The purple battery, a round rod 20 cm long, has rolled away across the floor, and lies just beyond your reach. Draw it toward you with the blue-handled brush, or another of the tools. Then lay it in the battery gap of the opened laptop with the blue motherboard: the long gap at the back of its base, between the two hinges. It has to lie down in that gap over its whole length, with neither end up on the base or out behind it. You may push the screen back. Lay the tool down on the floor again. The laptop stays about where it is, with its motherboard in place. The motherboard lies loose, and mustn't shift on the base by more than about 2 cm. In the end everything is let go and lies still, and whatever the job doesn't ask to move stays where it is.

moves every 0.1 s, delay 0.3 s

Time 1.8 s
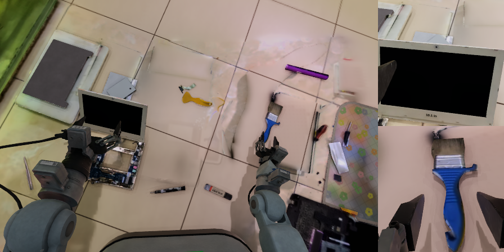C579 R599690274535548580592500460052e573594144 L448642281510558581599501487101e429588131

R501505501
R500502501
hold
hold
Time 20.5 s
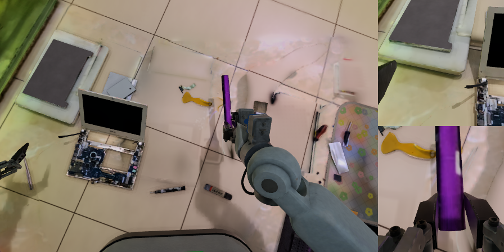C579 R543656279497587550599497511025e610581180 L386642265510558581599501487101e400566122

R434501476503469495490e491481565
R434504478504468495490
R433507479504468495490
R435512480504472495490e459488562
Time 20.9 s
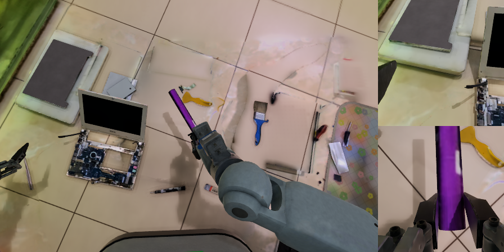C579 R515654269480586547582489556025e612574201 L386642265510558581599501487101e400566122

R436514484505475496490
R437520486504481497490
R439525487503486498490e440507529
R440527489503487498490e438505524
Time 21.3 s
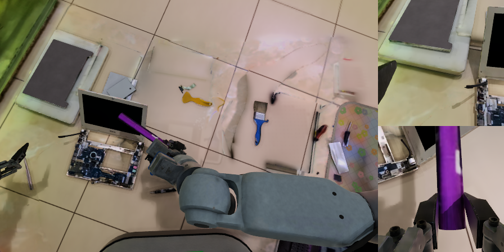C579 R486657261466585540551481584025e598569226 L386642265510558581599501487101e400566122

R443528492504487498490
R459522497503491498490
R475516499502495498490
R491508503e482493509
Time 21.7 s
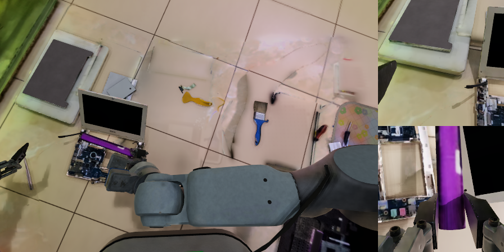C579 R459666254459584535530476593025e576572237 L386642265510558581599501487101e400566122

R497502502e492492508
R501500505
R500500503
hold
